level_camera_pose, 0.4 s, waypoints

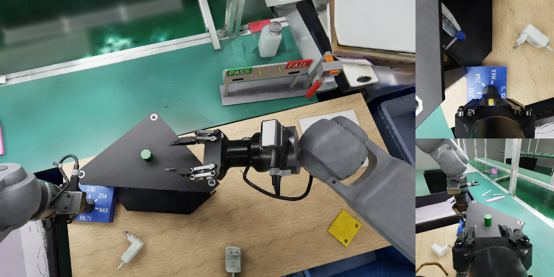R -75 525 120, -90 43 5, 6 1 100, 50. L -324 715 33, -2 100 -1, -5 -1 -100, 10. Camera 768, 0 96 29, 100 0 0
R481631280410543505506501600050 L419679258498600499495499400010

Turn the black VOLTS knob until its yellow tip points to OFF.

R477631282410543504505500600050 L419679258501600500516500401003
